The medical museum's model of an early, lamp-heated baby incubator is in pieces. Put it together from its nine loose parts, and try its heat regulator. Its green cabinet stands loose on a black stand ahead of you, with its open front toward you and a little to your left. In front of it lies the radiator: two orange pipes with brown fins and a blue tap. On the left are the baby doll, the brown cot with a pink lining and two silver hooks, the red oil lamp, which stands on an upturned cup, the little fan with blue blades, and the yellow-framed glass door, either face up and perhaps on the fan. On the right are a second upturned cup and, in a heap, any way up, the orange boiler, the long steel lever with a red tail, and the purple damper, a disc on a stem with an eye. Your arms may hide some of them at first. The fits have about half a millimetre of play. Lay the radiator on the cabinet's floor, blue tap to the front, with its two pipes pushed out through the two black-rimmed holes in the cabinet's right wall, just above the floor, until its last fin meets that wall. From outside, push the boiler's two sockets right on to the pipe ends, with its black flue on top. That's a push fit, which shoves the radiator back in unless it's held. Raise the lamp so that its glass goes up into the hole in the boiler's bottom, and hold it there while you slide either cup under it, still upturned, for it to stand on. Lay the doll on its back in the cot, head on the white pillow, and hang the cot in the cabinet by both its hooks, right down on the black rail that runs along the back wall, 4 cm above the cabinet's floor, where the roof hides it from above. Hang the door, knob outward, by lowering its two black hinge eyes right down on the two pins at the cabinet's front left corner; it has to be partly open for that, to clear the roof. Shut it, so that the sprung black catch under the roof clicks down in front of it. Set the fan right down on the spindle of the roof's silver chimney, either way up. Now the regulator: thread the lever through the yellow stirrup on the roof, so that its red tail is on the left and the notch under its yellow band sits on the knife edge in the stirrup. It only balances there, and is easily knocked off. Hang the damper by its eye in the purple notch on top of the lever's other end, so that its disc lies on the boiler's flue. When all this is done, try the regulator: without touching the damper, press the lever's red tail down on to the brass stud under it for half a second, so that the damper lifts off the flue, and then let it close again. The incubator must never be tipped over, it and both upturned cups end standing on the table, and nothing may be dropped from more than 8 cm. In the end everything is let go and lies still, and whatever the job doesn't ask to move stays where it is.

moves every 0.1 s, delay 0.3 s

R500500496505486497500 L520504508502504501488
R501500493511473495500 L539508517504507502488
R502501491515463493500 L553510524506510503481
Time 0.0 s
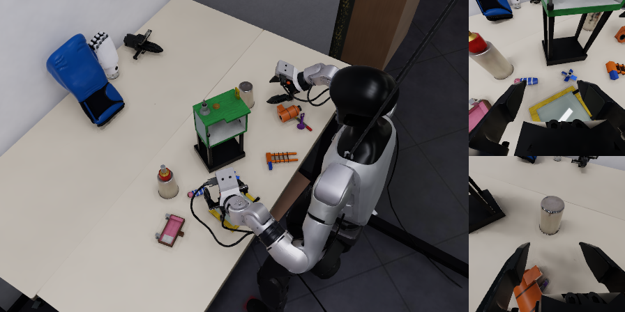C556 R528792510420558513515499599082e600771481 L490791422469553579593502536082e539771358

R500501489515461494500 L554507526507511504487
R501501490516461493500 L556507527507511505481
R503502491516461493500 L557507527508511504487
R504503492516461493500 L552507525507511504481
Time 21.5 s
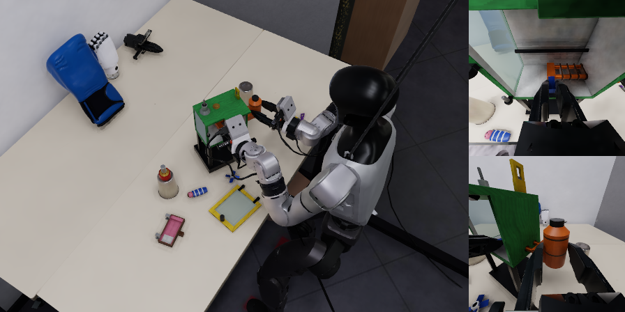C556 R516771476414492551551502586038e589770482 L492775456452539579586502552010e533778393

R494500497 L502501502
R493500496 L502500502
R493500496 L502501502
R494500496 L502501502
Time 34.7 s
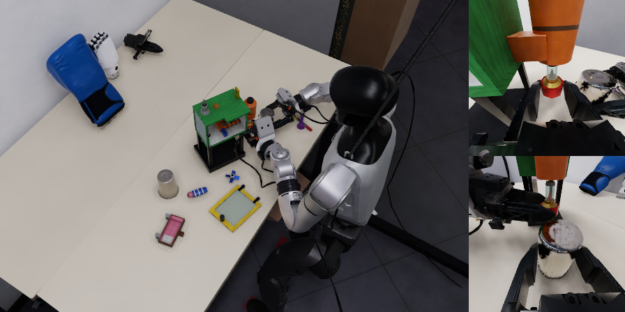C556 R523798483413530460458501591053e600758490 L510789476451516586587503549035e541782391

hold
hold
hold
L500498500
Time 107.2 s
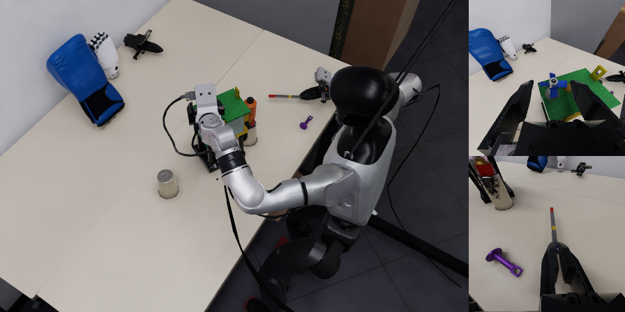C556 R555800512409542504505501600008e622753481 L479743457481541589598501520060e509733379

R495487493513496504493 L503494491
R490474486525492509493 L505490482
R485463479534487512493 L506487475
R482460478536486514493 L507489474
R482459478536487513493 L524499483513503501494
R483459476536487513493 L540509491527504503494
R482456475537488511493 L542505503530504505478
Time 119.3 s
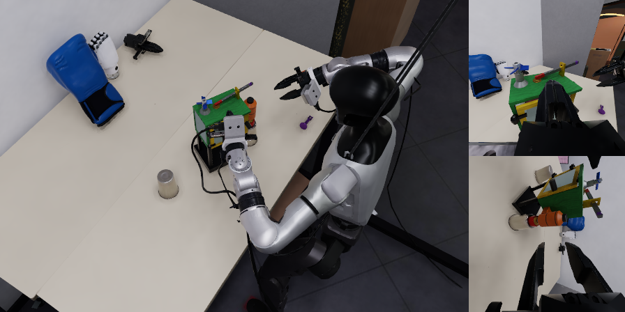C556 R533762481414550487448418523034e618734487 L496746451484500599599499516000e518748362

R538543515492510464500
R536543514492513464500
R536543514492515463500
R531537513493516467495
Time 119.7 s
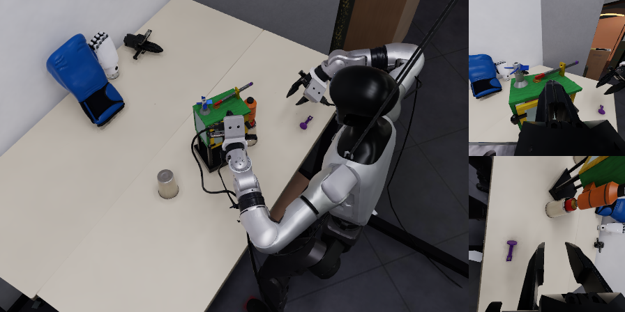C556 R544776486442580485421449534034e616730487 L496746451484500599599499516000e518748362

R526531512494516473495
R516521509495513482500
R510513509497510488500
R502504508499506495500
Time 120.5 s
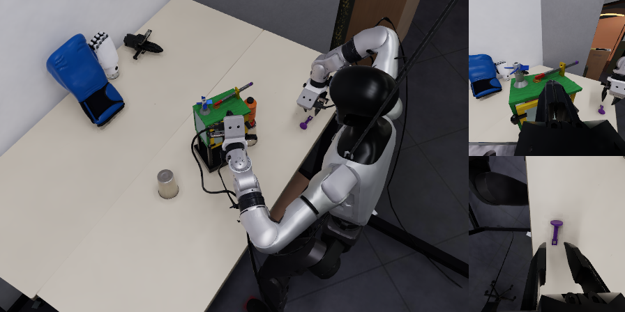C556 R559795491493598482416504554030e596718489 L496746451484500599599499516000e518748362

R501501505
R501500504
R501500502
R501501501
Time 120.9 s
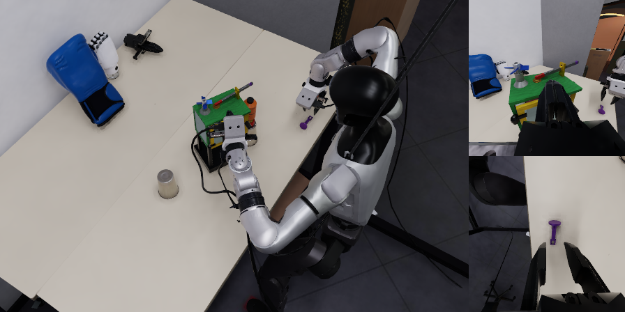C556 R559795491493598482416504554030e596718489 L496746451484500599599499516000e518748362

R501500501
hold
hold
hold
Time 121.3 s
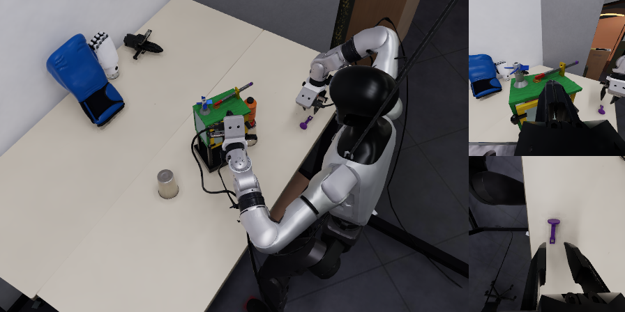C556 R559795492493598483416504555030e596719489 L496746451484500599599499516000e518748362

hold
R499513499499500500500
R498526498498500499500
R494520500
R483512502502498505500
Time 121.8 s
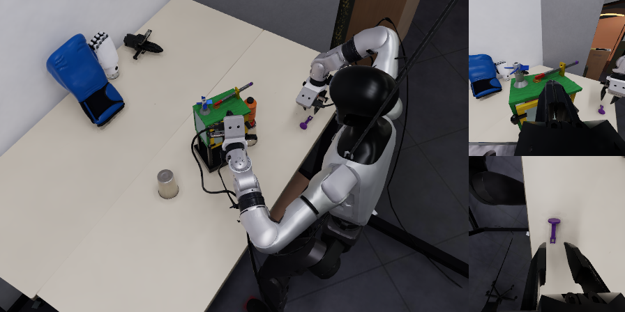C556 R560796492493598482417504555030e596720489 L496746451484500599599499516000e518748362

R484511501502498505500
R491512500501499503500
R500500500500500500500
R500500500500500500500
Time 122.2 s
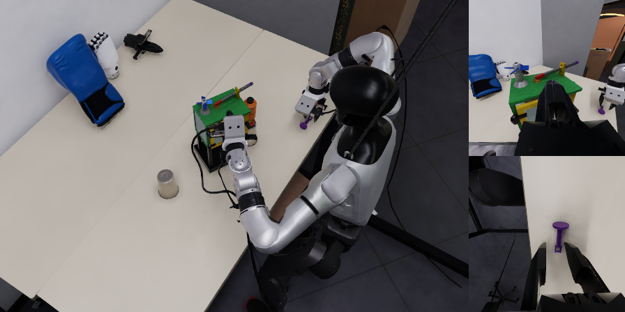C556 R560804491496598480417508556030e595726491 L496746451484500599599499516000e518748362

R500487505
R501491502
R502496500
Re497495499
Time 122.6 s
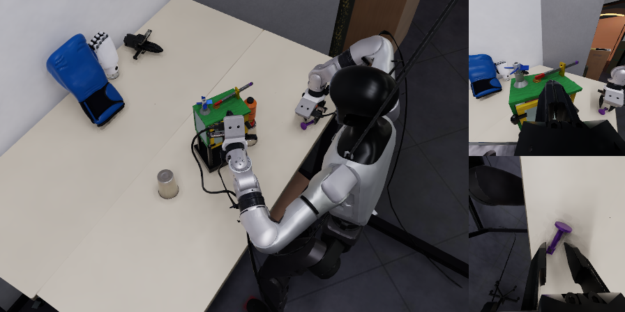C556 R561805490497598479417509555030e596729491 L496746451484500599599499516000e518748362

Re497495499
R503501497
R506503496
hold
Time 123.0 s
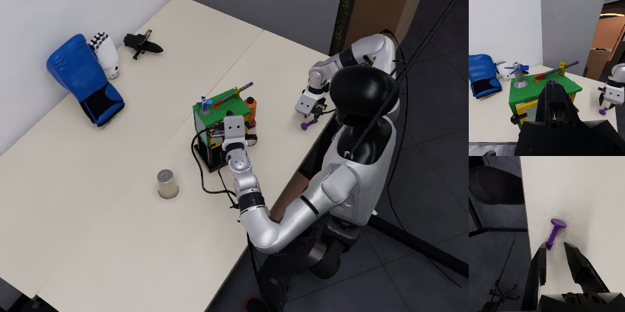C556 R560803491496598480417508555030e597728491 L496746451484500599599499516000e518748362

R498499500
R498499501
hold
hold
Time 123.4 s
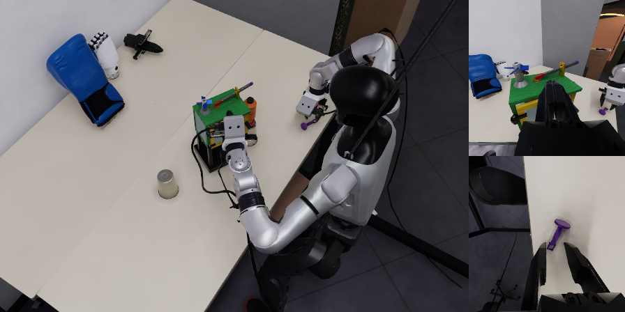C556 R561804490498598479417510556030e596728491 L496746451484500599599499516000e518748362

R500497500
R500494500
R500491500
R501490500
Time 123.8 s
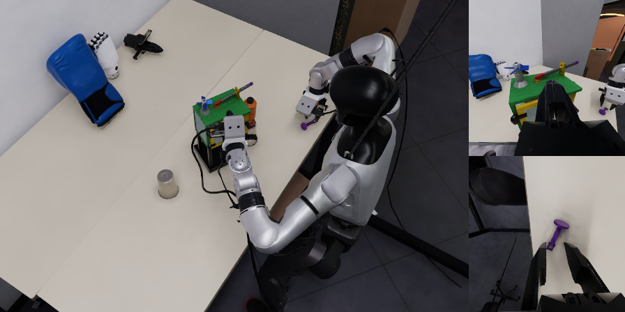C556 R561804490497598479417510556030e596727491 L496746451484500599599499516000e518748362

R501486500
R500482501
R499479501
R499479501
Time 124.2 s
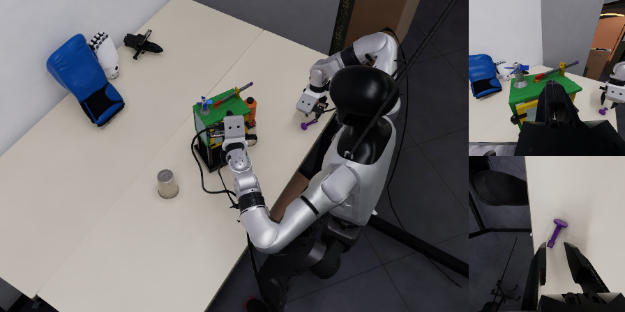C556 R561801490497598479418510556030e598726491 L496746451484500599599499516000e518748362

R500479500
R500479500
R500486501
R499494501
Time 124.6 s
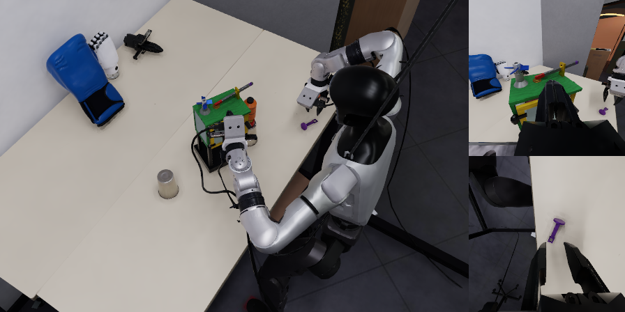C556 R561794490497598478418510556030e601724490 L496746451484500599599499516000e518748362

R499498501
R499499502
R499499502
R499499502
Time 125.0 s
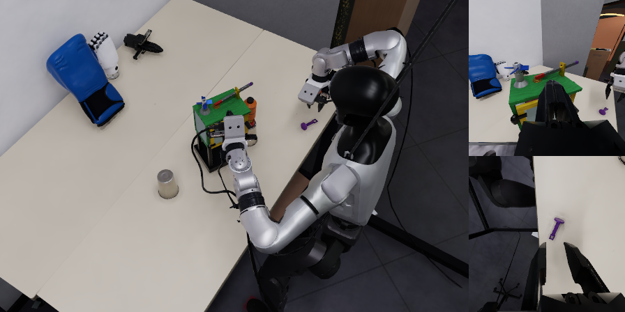C556 R562790490497598478418510556030e603723490 L496746451484500599599499516000e518748362

R499499501
hold
hold
R501500502e500500500
R504499505502502499500e503499499
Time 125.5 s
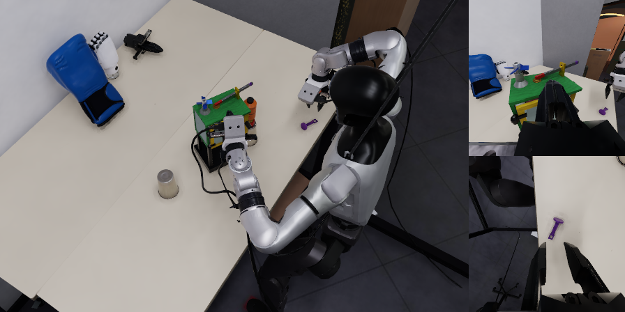C556 R561789490497598479417510556030e603723490 L496746451484500599599499516000e518748362

R508497509504503498500e506498498
R513496513507506497500e510498497
R517496515508507496500e513499497
R520496516508509496500e515501496
R520495515508510497500e517503496
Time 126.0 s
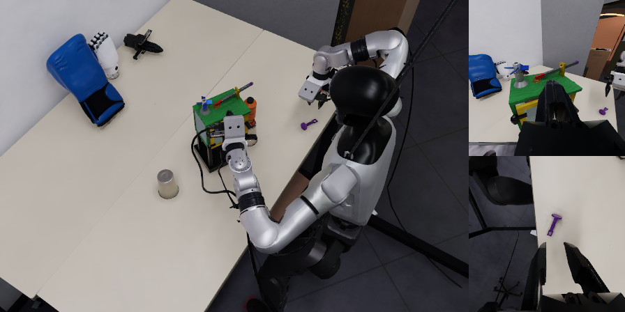C556 R562788493497598482419508558030e605723489 L496746451484500599599499516000e518748362

R518495513508511499500e518506496
R515497510507511500500e517510496
R513501505505511500500e516515498
R515508499501511499500e514521499
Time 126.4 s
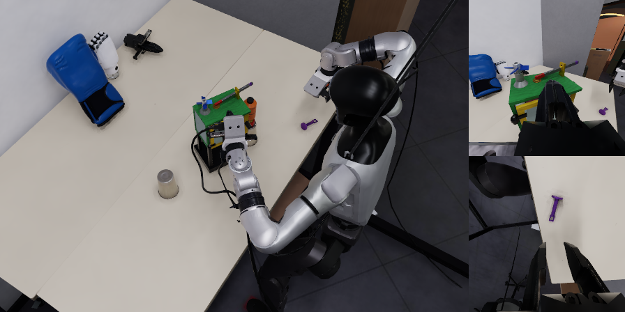C556 R569786498498600492427504568030e610724488 L496746451484500599599499516000e518748362

R517517491497510497500e511524500
R513518488496508497500e507524501
R501512487498505500500e502523502
R495510485498503501500e498523503
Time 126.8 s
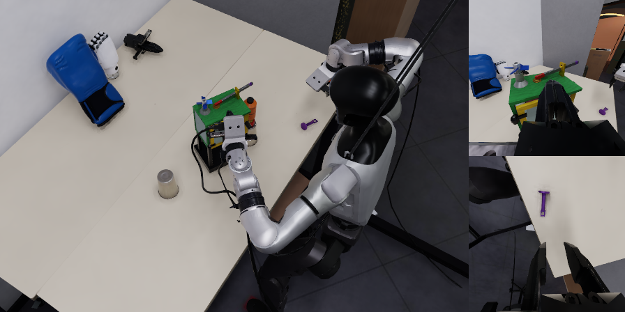C556 R570784501490599499437494577030e616729487 L496746451484500599599499516000e518748362

R492509483497501501500e494521504
R491508483497500502500e493519504
R491507484498499501500e492515504
R491505486499498501500e492512503
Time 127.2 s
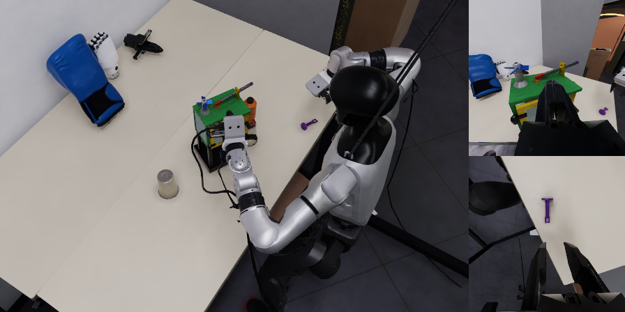C556 R568787496485599496442495582030e617738488 L496746451484500599599499516000e518748362

R493503489499498501500e492508503
R498503493e496505501
R500501497e498501501
hold
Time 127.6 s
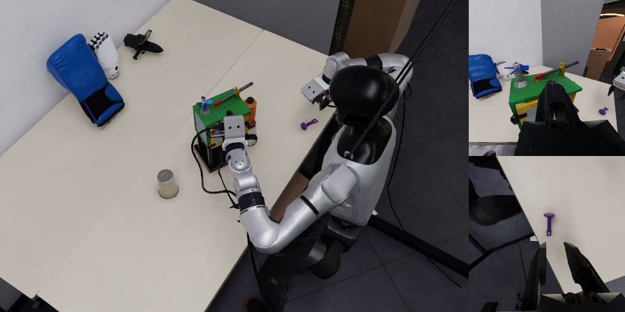C556 R564788491480598493442494581030e614744489 L496746451484500599599499516000e518748362

hold
hold
hold
hold
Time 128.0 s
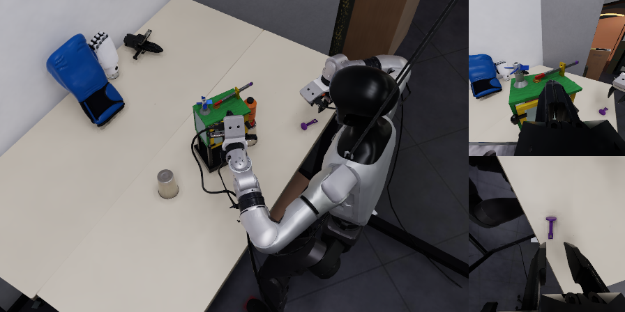C556 R563789490480598491442495581030e613745489 L496746451484500599599499516000e518748362

hold
hold
hold
R499511500499499499500
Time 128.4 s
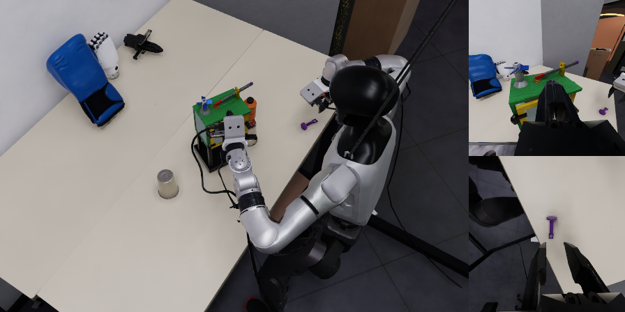C556 R563789490481598492441495581030e613745489 L496746451484500599599499516000e518748362

R497521500498499498500
R496529500498499497500
R497531499498499497500
R499528498498499497500
R499524498498499498500
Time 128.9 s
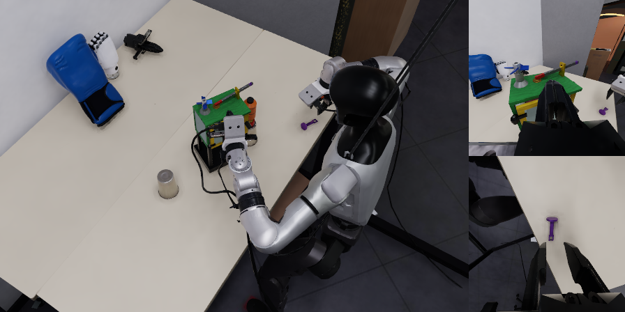C556 R562793490482598491441496580030e612747490 L496746451484500599599499516000e518748362

R499518498
R498515498
R498513498
R497513498
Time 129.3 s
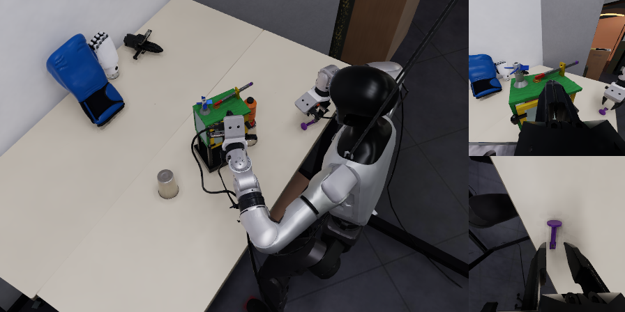C556 R562802490485598489440500580030e610751489 L496746451484500599599499516000e518748362

R498509498
R499504498
R499501499500499500470
R499500498499499500470
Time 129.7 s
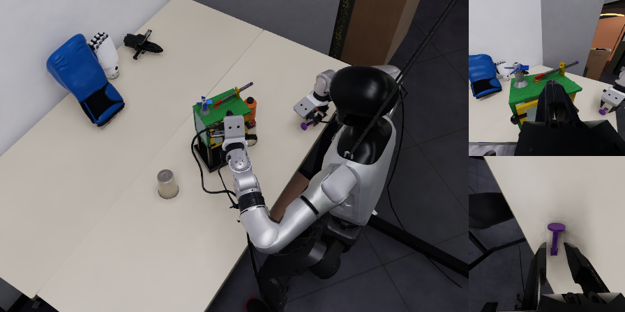C556 R561806489485598489440500580030e609753489 L496746451484500599599499516000e518748362

R499500498499499500483
R499500499499500501492
R499500499500500501492
R499500499500500501492
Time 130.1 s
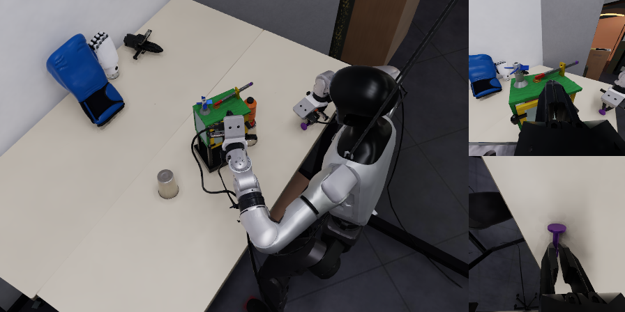C556 R561807489485598489439500579008e609754489 L496746451484500599599499516000e518748362

R498493500
R496485501
R495479502
R495477503
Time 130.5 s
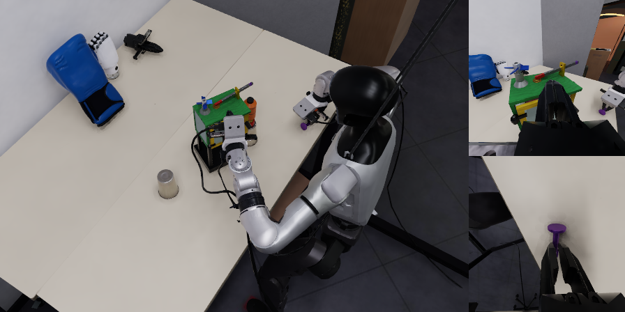C556 R561807489485598489439499579008e609754489 L496746451484500599599499516000e518748362

R498485502
R499493501
R499498501
R499498501
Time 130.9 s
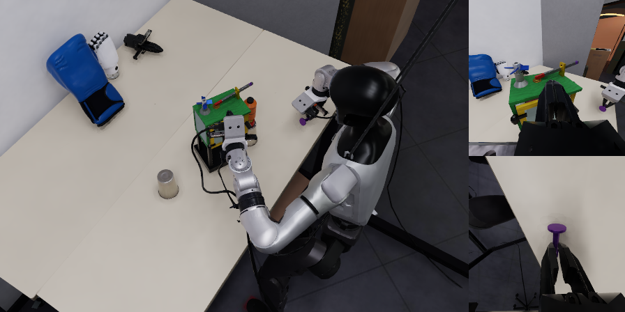C556 R559800490485598489439499579008e608751490 L496746451484500599599499516000e518748362

R500499501
hold
hold
hold
